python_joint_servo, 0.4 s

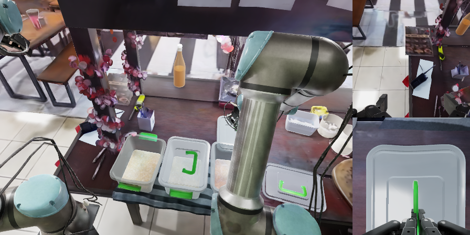R joints 83 -57 109 -141 -90 -7, 582 -268 59, -1 0 -100, 0 100 0, 5. L joints 108 -115 107 -110 -99 -164, 374 549 524, 47 -1 -88, 0 -100 2, 88. Camera -252 -71 899, 72 10 -69, 13 -99 0
right.servo_j([1.454, -1.002, 1.899, -2.462, -1.576, -0.118])
right.gripper.move(0.005)
left.servo_j([1.882, -2.001, 1.869, -1.915, -1.726, -2.870])
left.gripper.move(0.088)

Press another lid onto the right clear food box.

right.servo_j([1.454, -1.204, 1.818, -2.183, -1.576, -0.118])
right.gripper.move(0.000)
